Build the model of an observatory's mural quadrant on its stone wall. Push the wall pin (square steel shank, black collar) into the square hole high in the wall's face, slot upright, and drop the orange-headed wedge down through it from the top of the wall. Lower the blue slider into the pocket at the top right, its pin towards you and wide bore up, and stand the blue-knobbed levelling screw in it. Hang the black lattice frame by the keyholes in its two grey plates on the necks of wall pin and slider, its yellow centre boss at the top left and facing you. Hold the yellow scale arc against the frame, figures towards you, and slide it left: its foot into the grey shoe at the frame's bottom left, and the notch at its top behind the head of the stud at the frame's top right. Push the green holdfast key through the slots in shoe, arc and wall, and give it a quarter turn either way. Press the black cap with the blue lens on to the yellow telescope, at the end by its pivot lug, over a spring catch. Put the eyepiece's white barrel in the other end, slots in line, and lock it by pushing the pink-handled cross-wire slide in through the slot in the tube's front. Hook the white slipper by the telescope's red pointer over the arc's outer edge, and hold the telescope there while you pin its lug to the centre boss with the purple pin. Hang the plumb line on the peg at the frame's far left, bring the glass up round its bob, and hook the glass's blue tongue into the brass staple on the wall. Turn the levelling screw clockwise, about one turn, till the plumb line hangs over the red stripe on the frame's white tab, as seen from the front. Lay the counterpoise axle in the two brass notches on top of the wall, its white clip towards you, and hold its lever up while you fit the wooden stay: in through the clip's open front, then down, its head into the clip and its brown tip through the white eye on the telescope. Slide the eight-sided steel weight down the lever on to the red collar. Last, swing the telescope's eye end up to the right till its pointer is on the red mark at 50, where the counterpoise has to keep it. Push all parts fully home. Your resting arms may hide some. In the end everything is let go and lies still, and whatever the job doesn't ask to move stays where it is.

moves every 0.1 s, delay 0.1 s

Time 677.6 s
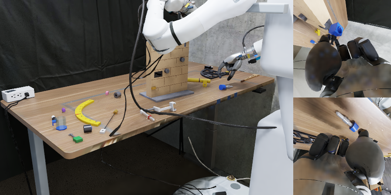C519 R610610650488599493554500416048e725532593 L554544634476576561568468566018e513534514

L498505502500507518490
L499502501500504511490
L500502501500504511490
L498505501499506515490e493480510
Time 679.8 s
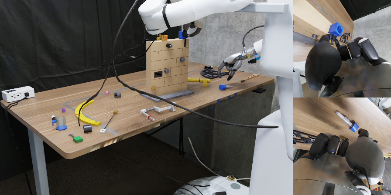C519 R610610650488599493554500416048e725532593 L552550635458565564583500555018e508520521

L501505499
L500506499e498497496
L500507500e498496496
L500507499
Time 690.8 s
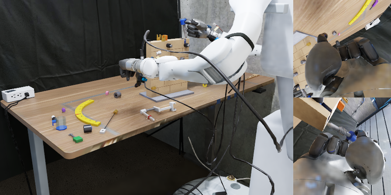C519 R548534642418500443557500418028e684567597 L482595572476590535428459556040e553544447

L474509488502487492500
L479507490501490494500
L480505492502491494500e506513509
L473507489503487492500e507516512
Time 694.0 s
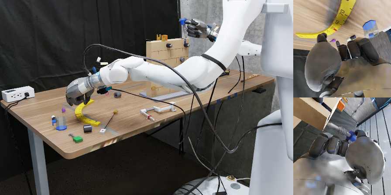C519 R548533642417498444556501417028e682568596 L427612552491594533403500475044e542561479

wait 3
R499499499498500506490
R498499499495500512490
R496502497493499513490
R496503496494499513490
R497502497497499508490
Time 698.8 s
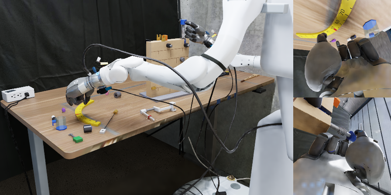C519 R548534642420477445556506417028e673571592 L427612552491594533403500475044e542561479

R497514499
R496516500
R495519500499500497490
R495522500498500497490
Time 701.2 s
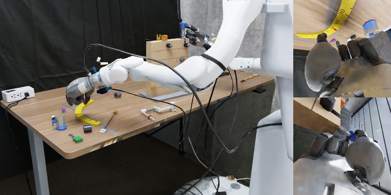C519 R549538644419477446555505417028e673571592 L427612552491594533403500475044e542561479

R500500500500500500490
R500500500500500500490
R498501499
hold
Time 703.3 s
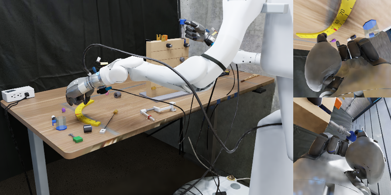C519 R547534642418486444556506417028e676570594 L427612552491594533403500475044e542561479

R500509502
R500509501500500501490
R500508500
R499510499
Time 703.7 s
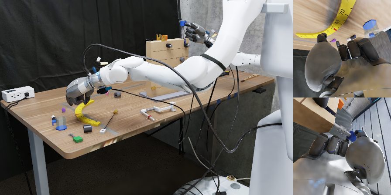C519 R548536642418485444555507417028e675571594 L427612552491594533403500475044e542561479

R498513499
R498516499
R499512498
R500507498
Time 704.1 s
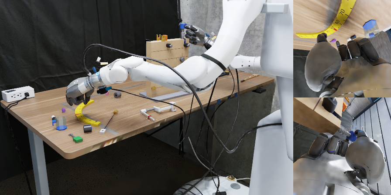C519 R548540643418485444555507417028e674571593 L427612552491594533403500475044e542561479

R499505498
R497505499
R499505498
R501505497
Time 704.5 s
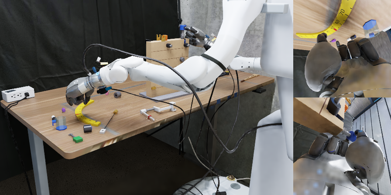C519 R547541643418485444555507417028e674571593 L427612552491594533403500475044e542561479

R500506497
R499507498
R499507498
R500505498
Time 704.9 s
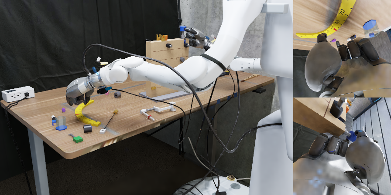C519 R548543643418485444555507417028e673571593 L427612552491594533403500475044e542561479

R499505498
R497506499
R498506499
R499506498
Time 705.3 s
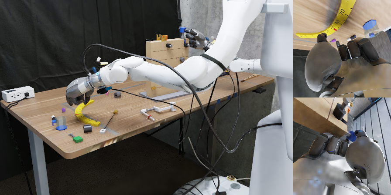C519 R548544643418485444555507417028e673571593 L427612552491594533403500475044e542561479

R499506498
R498505498
R498505498
R498505498
R498505498
R499505498
R499505498
R498505498
R498505498
R499505498
R499505498
R498505498
R498505498
R499505498500499499524
R499505498500499499524
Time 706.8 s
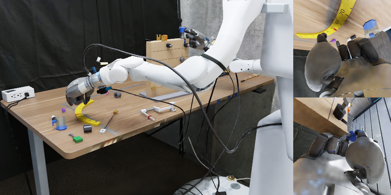C519 R548544643418485444555508417028e672571593 L427612552491594533403500475044e542561479

R498505499500499498520
R499502498
R499501498
hold
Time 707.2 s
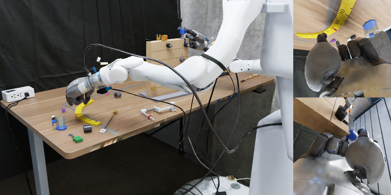C519 R547545643418486444556507417045e673571593 L427612552491594533403500475044e542561479

R499501498
R499501498
R499501498
R499501498
hold
hold
R499501498
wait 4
R499501498
hold
R499501498
R510503506
R521505513
R528507522499502499500
R529508524500504498500
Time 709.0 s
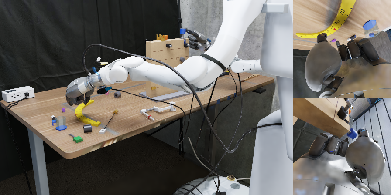C519 R553547646419486443556505418045e676570594 L427612552491594533403500475044e542561479

R526513525500508494500
R523516527499510491500
R519512522498509493500
R519512522499510492500
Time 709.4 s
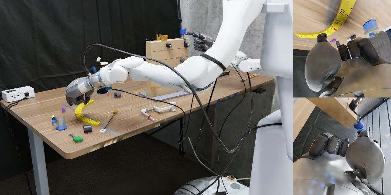C519 R561554655412494452548498412045e684568593 L427612552491594533403500475044e542561479

R519515525499511490500
R518511522499509492500
R517511522499510493500
R519514525499511491500
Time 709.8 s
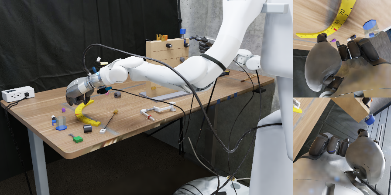C519 R567560664407505464535491407045e691566590 L427612552491594533403500475044e542561479

R517511521499509492500
R517510521499509492500
R518513524499511491500
R516510521500510492500
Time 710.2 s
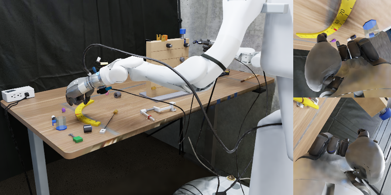C519 R573567672404517477520485403045e696564589 L427612552491594533403500475044e542561479

R516510521500509492500
R518512525499511491500
R516510522499509493500
R515509520500509492500e508494504
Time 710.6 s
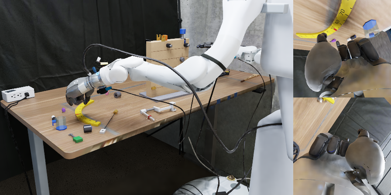C519 R579574680405529488506481402045e700562588 L427612552491594533403500475044e542561479

R517512525500511490500e508494505
R514509520500509492500
R514508520499509493500
R517511524499511491500
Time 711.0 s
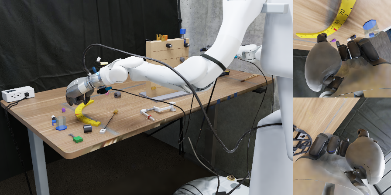C519 R586582690410543502488479403045e701561589 L427612552491594533403500475044e542561479

R514508522500509493500
R513506522500508493500
R516510526500510491500
R513506522500509492500
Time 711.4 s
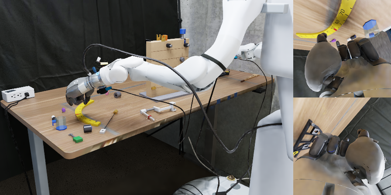C519 R592588697416553511474479406045e700561591 L427612552491594533403500475044e542561479

R511506522500509493500
R513509525500510491500
R511508521500509493500
R511507522500509493500
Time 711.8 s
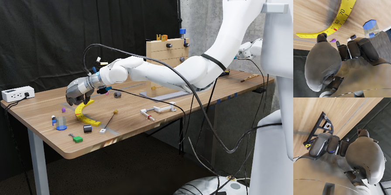C519 R597593705425564520460481410045e696562595 L427612552491594533403500475044e542561479

R514511525499510491500
R511508522500509493500
R510507522500509493496
R513512525499510491500
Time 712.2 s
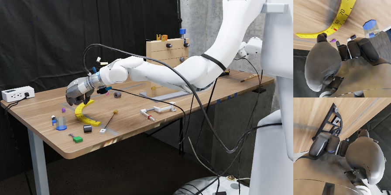C519 R603600713437573527447485417045e690563599 L427612552491594533403500475044e542561479

R510508522500508493500
R509507523500508493500
R511510523500509492500
R510508522500509493500
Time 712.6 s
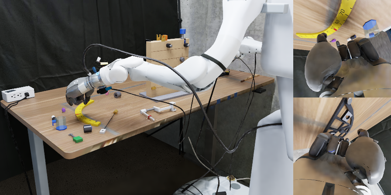C519 R609606722451581533435492424044e683564604 L427612552491594533403500475044e542561479

R504501514501505496500
R503500512501504497500
R505502512500505497500
R505503512500505497500
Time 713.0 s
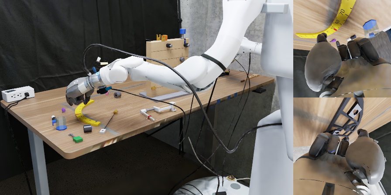C519 R611609726459584535430495429044e677565608 L427612552491594533403500475044e542561479

R503500511501504497500
R503500509501503498500
R502500507501502498500
R503500507501503498500
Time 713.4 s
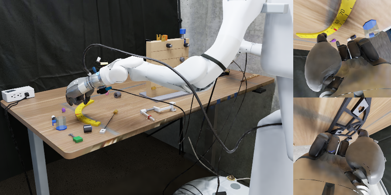C519 R613611729464586536427498432044e673564610 L427612552491594533403500475044e542561479

R503500508500503498500
R502499508
R501497506
R500496503
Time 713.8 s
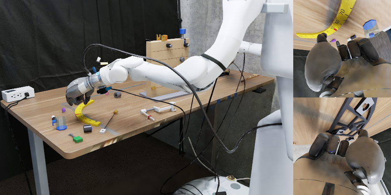C519 R614612731467587536425499434044e671564611 L427612552491594533403500475044e542561479

R500496502
R500496502
R500496503
R500496503
R500497502
R500498501
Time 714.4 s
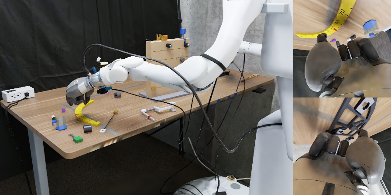C519 R614612731467587537425499434044e671564611 L427612552491594533403500475044e542561479

R501498501
hold
hold
hold
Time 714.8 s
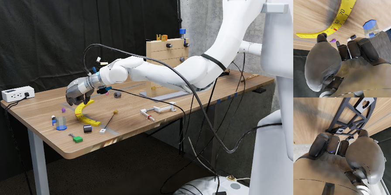C519 R614612732467587537425500434044e670564612 L427612552491594533403500475044e542561479

hold
R497511505500501499500
R495519508
R493520506
R494515505
R494513505
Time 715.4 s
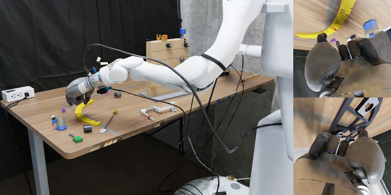C519 R613618734468587537424500435044e667564613 L427612552491594533403500475044e542561479

R495510504
R495508503
R496507503
R495508502
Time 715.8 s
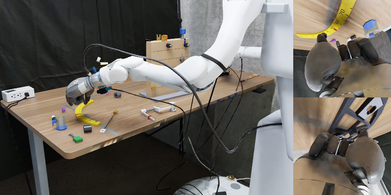C519 R611621736468587537424500435044e664564614 L427612552491594533403500475044e542561479

R496507502
R496505501
R497502500
R498501500
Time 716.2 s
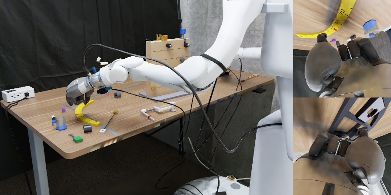C519 R611623737468587537424500435044e662563615 L427612552491594533403500475044e542561479

R497500502500500500479
R496499503500500500479
R496499502500500500474
R497500500500500500481
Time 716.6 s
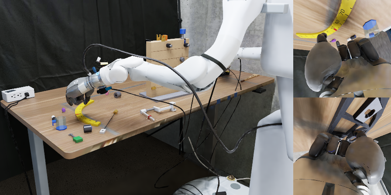C519 R610623738468587538424500435020e661563615 L427612552491594533403500475044e542561479

R497501499500499500484
R498501499500499500484
R498501499500500500484
hold
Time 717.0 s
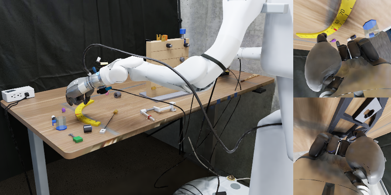C519 R610623738468587538424500435020e661563615 L427612552491594533403500475044e542561479

hold
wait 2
R499487500
R500473500
R499463501502499500490
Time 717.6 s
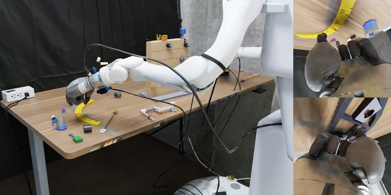C519 R609617737468587537424500435020e663563615 L427612552491594533403500475044e542561479

R500462501503498500490
R495462494505494499490
R492459489507491499490
R488459483510487498490
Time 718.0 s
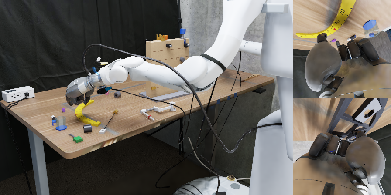C519 R607603735466585540429505430020e670562615 L427612552491594533403500475044e542561479

R487460480512485497490
R486462477512484496490
R484463476512484495490
R482463477512485495490
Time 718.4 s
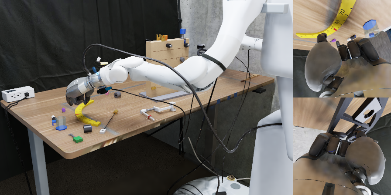C519 R600585726460578548448523418020e685558614 L427612552491594533403500475044e542561479

R480463477512485495490
R479462477512484494490
R478462477512484494490
R477462477511485493490
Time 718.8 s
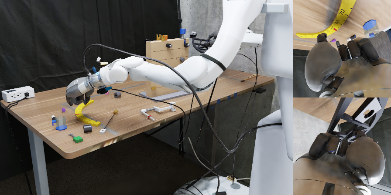C519 R592571718456574551466539414020e694551616 L427612552491594533403500475044e542561479

R476462477511486492490
R474461477512486492490
R472462476511485492490
R471463475511485491490
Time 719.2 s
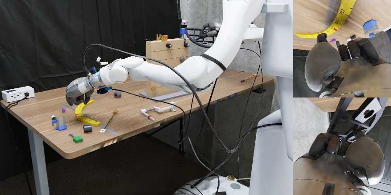C519 R582556709453571553488554417020e699541621 L427612552491594533403500475044e542561479

R470462476512486490490
R469463475511487490490
R469463473511487490490
R470464471512487490490
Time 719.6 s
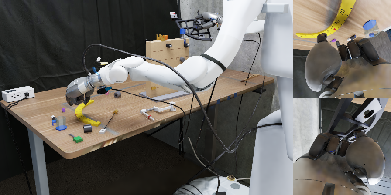C519 R570543699454570555512566426020e700530628 L427612552491594533403500475044e542561479

R470465471512487490490
R470467470511487489490e495488509
R471467468511487489490e494493507
R477471470509489491490
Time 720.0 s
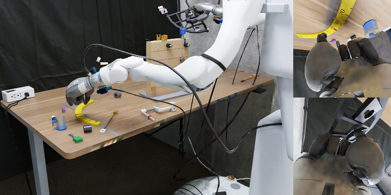C519 R558532687455569556536572441020e699522633 L427612552491594533403500475044e542561479

R481474473509490492490
R484480477508492493490e494502504
R485482475507492494490e494508502
R486482472507491494490
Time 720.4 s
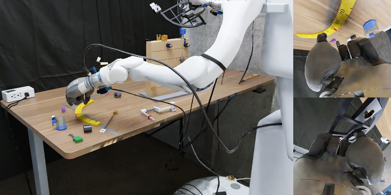C519 R551525676455569557552572454020e696521635 L427612552491594533403500475044e542561479

R488482474507492494490
R489484473508492493490e492504504
R489487469508491493490e491508503
R491486471507491495490
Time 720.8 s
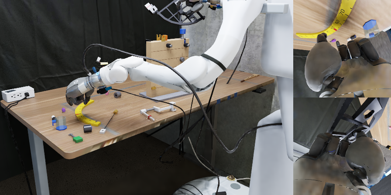C519 R546521664455568558564570468020e693521637 L427612552491594533403500475044e542561479

R493488471507491495490
R495491468507491493490e491504504
R496494468507491493490e489508503
R497493468507491495490
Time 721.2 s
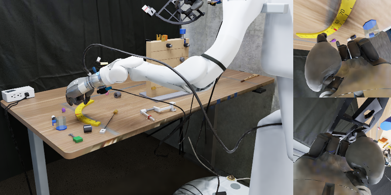C519 R544519651454567558574565484020e691522638 L427612552491594533403500475044e542561479

R498496467508491494490
R499499468507492494490
R501503468507491494490e492504503
R502506467508490494490e492506502
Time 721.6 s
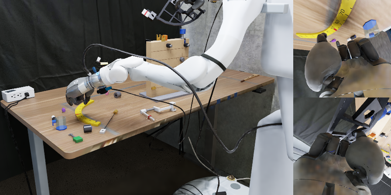C519 R544521636452565559582558502020e687522640 L427612552491594533403500475044e542561479

R502507469507491495490
R503511471508492495490
R505516471509491494490
R505516474508492494490
